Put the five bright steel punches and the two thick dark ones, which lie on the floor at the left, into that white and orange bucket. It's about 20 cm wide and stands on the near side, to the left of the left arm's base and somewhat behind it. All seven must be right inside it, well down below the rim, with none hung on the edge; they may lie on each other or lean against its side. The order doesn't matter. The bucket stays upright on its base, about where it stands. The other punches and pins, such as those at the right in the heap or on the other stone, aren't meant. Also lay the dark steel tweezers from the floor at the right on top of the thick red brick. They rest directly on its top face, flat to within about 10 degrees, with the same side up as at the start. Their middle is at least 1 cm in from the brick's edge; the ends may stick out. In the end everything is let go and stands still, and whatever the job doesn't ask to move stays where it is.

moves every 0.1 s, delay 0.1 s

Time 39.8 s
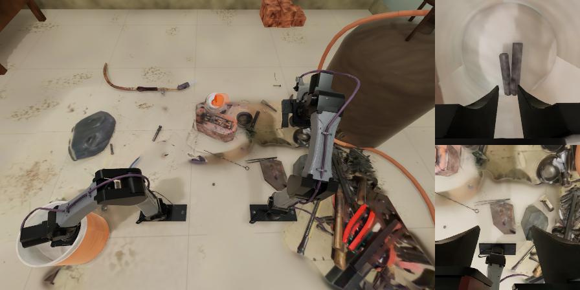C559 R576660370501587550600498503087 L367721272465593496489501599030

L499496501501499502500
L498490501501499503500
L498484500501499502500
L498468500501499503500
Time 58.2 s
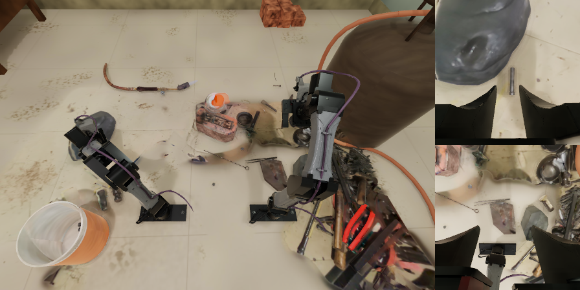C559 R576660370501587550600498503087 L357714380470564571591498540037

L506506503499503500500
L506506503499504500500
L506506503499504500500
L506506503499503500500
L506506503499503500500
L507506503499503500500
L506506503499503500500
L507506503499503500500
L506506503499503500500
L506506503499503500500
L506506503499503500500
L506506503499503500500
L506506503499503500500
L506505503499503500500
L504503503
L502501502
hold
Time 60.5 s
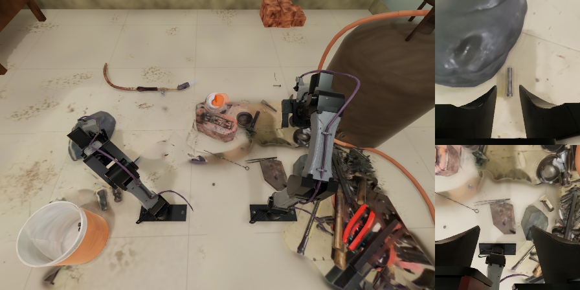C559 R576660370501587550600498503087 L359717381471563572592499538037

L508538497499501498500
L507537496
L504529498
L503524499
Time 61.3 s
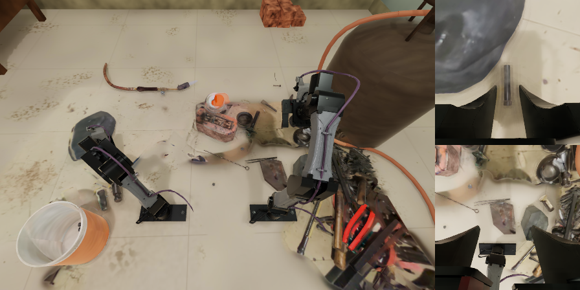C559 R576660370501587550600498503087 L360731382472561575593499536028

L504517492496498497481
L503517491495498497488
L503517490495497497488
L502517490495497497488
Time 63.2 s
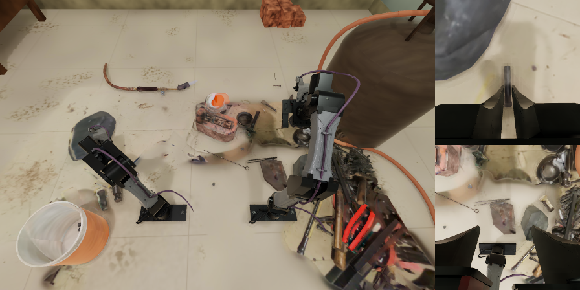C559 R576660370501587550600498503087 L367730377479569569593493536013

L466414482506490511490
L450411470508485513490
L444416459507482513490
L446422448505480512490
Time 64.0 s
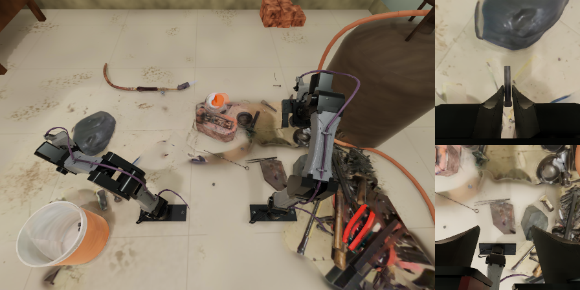C559 R576660370501587550600498503087 L348700349457568559577494563013

L475420429503478513490
L484421428502478513490
L490422427501478512490
L500429425499476509490
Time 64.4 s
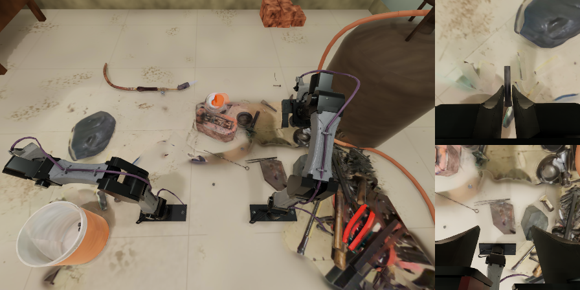C559 R576660370501587550600498503087 L342685326443567548561495579013

L506436424497474506490
L516448423495471499490
L522456422493469494490
L529467423493466489490
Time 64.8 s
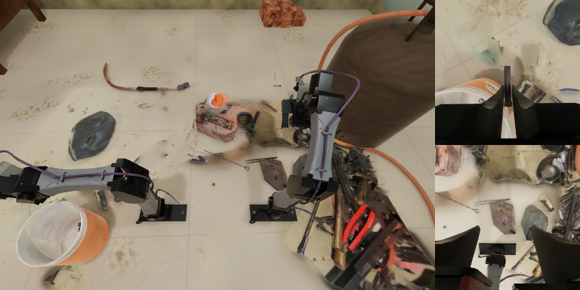C559 R576660370501587550600498503087 L347674303439573530538495592013

L533478424493465485490
L533494434494467484490
L531503443494471486490
L525515458495478490490
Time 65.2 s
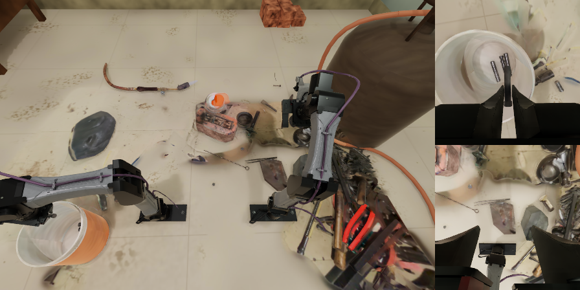C559 R576660370501587550600498503087 L359673282452588508507494600013

L519525468495483492490
L514541481497488494490
L510547488497492497490
L509546492497494500490
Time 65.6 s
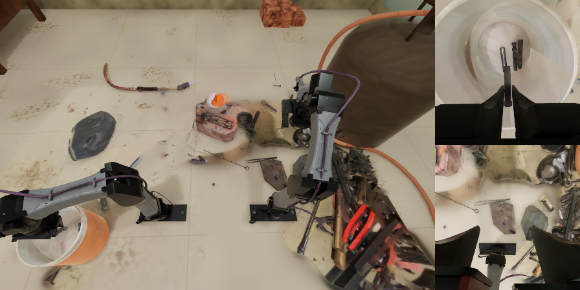C559 R576660370501587550600498503087 L364688274463593501493496600013

L509542494497494502490
L508537494497495503490
L506535494497495503490
L505530494498495503490
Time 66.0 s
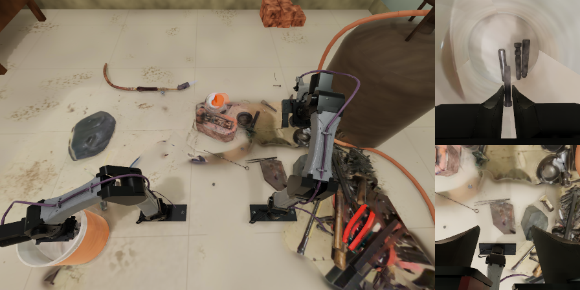C559 R576660370501587550600498503087 L365708274465594501493497600013

L504525494498495504490
L502517494498495504490
L502511493498495503490
L500504493498495503490
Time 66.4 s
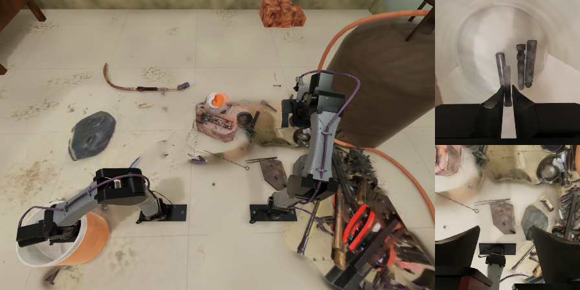C559 R576660370501587550600498503087 L366719274464593500492497600013

L500501493498495503490
L500498493498495502490
L499495493498495502490
L498494492498496502490
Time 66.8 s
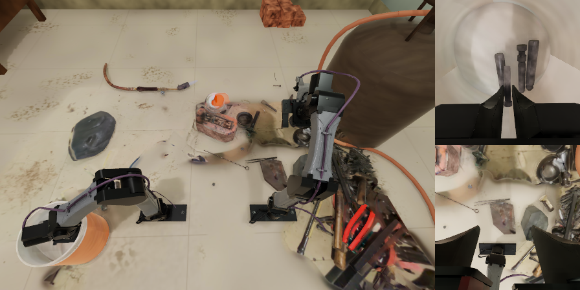C559 R576660370501587550600498503087 L367722274464593500492497600013

L498493492498496502490
L498494493498496502490
L498493493498496502490
L498493493498496502490
L498493492498496502490
L498493492498496502490
L498493493498496502490
L498493493498496502490
L498493493498496503490
L498493493498496502490
L498493493498496502490
L498493493498496502490
L498493493498496502490
L498493493498496503490
L498493493499496503490
L498493494499497503490
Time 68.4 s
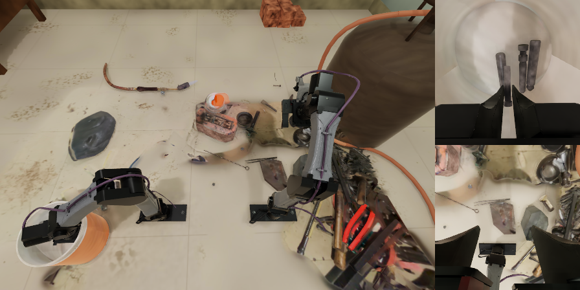C559 R576660370501587550600498503087 L367722274464593499491498600013

L498493495499497502490
L498493496499498502490
L497493495499498503490
L497493496499498503514
L498493496499498502514
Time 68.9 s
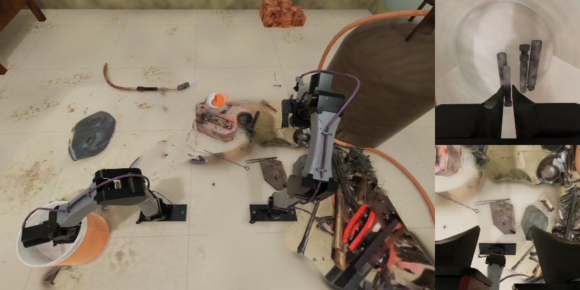C559 R576660370501587550600498503087 L367722274464593499490498599013

L497493496499498502512
L497493496499498503500
L497493495499498503500
L497493496499498503500
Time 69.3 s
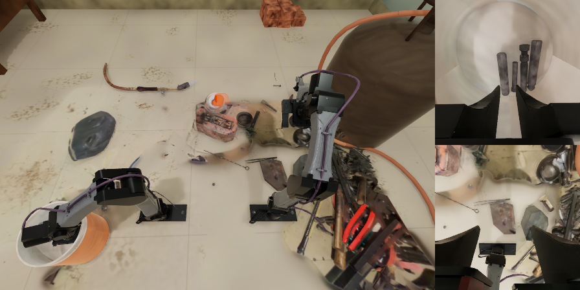C559 R576660370501587550600498503087 L367722274464593499490498599026

L497487496499498502500
L497481496499498502500
L496464495499498503500
L490448493498498506500
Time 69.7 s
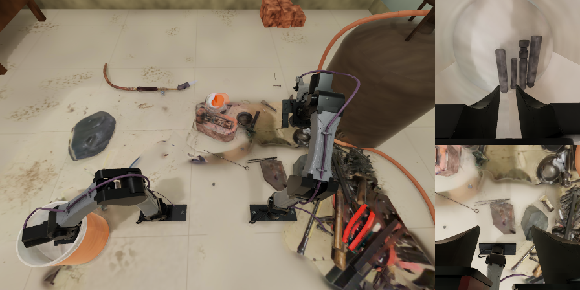C559 R576660370501587550600498503087 L369721274468595500490497599026

L486427492497498508500
L487414492496498509500
L486406493496498511500
L488404495497498512500
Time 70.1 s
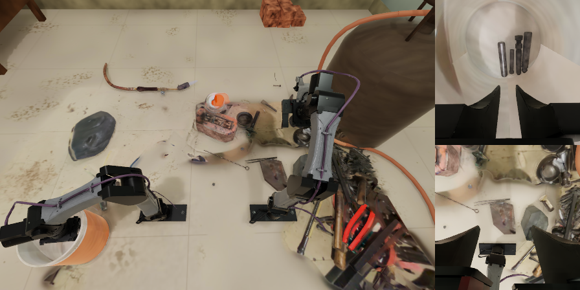C559 R576660370501587550600498503087 L368703274469595500490496599026

L490415506499497511500
L490429517502496510500
L492451536507494507500
L493465552511493505500
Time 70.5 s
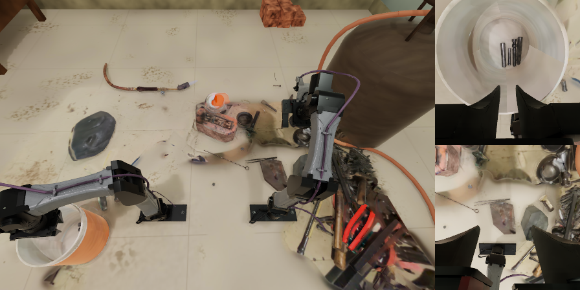C559 R576660370501587550600498503087 L366677276461592498487496599026

L497481567514491502500
L501491574517488500500
L508504575517487495500
L516516573516486490500
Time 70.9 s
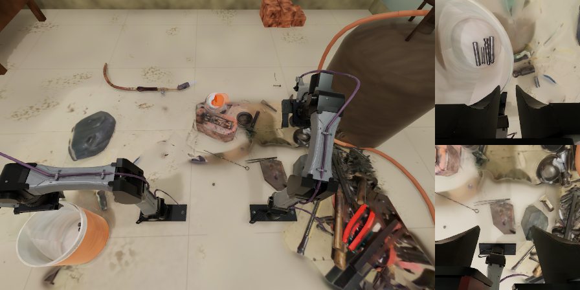C559 R576660370501587550600498503087 L365674297462592508484485597026

L521529566513487485508
L524537562509488481508
L530544555505488478509
L533550552502489476505
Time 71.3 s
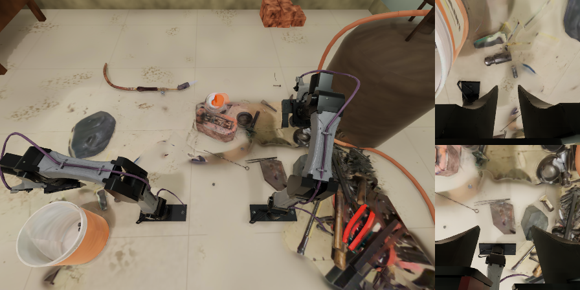C559 R576660370501587550600498503087 L372685319479596516473479594034

L538553545498490475508
L541552541496491476505
L538548533495492480506
L534546526494492483500
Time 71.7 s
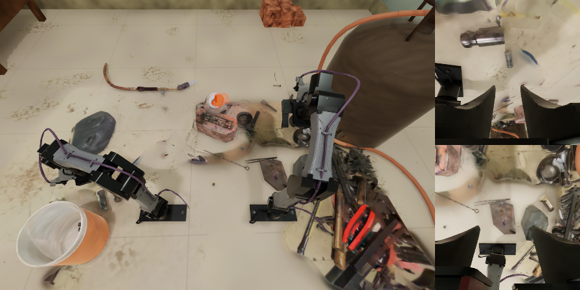C559 R576660370501587550600498503087 L384703334505599512464491593042

L525539518496493488500
L519532513497494492500
L511521508499496495500
L508514505500497497500
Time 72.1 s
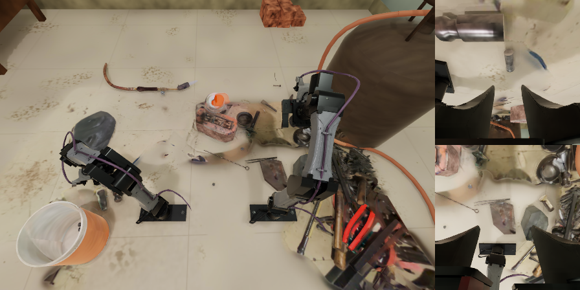C559 R576660370501587550600498503087 L392716339516598506460501592045

L504507504
L504503503
L504501504
L504501504
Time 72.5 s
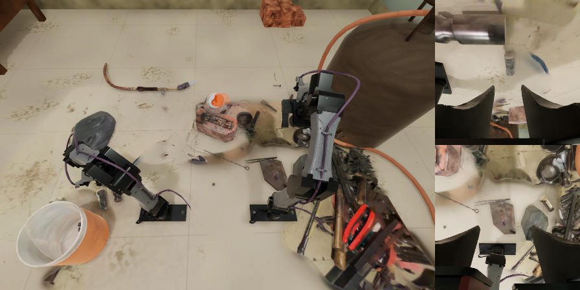C559 R576660370501587550600498503087 L392719339517598506458502591045

L504501504
L504501504
L504501504
L503500503
L502500502
L502500502
L502500502
L502500502
L502500502
L502500502
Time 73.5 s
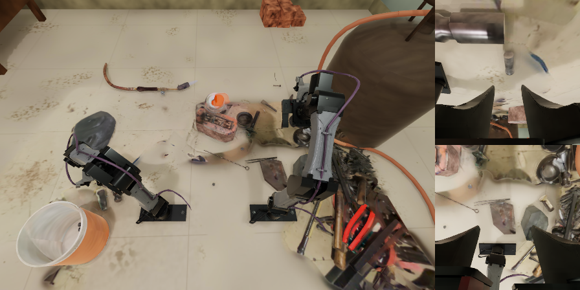C559 R576660370501587550600498503087 L393719339518598507458502591045

L501500502
hold
hold
hold
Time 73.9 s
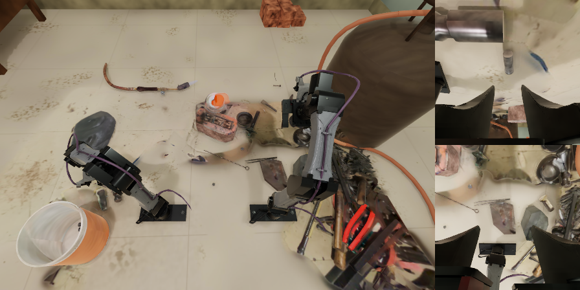C559 R576660370501587550600498503087 L393719340518598507458501591045

hold
L501507500
L502513501
L506526501499499499500
L508535501
L508536500499498498500
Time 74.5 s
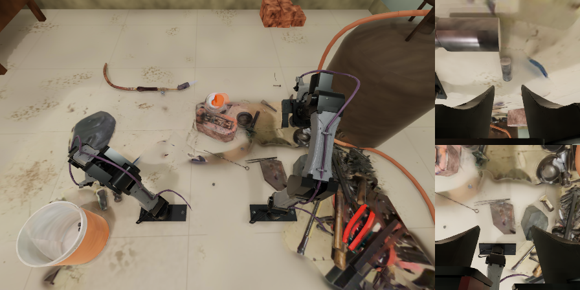C559 R576660370501587550600498503087 L393725341516598508458500591045

L507532499
L504522499
L503515499
L502507499500499500460
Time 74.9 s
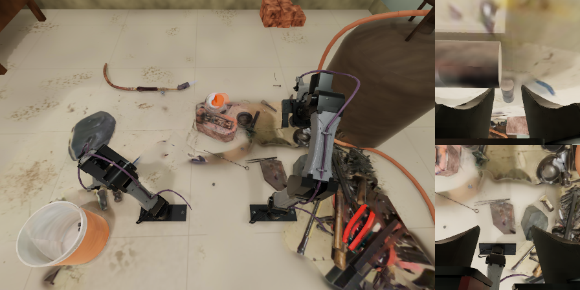C559 R576660370501587550600498503087 L395735341518598508456500590045

L502506498499500499460
L502506496498500499473
L502506495497500500480
L502506495497500500480
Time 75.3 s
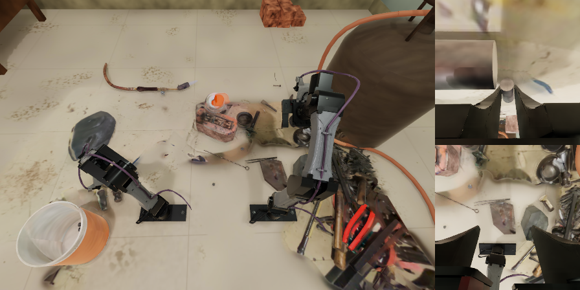C559 R576660370501587550600498503087 L395735342518598511456498590020

L502506495497500500480
L502506495497500500490
L502505495497500500490
L502506495
L502506495497500500490
L502506495
L502506495497500500490
L502506495497500500490
L502506495497500500490
L501501495
L501496495497500500490
L498484495
L493472496498500502490
L478454496502501508490
L462440498506501515490
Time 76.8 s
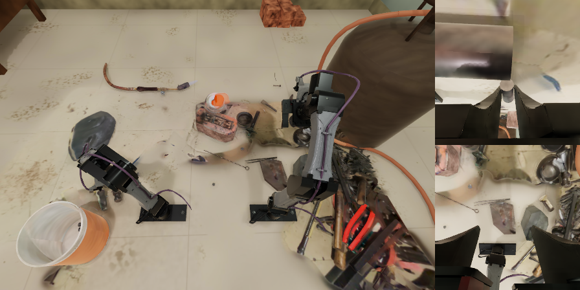C559 R576660370501587550600498503087 L398732340524597507456504590020

L450431492508502521490
L444428484508503524490
L443428474507504526490
L445427468506505528490
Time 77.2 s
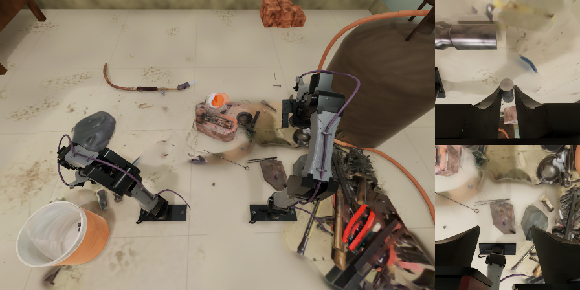C559 R576660370501587550600498503087 L385714339510598514455491589020

L451425461504506530490
L457423456501507530490
L466421451498507530490
L472420448496507531490
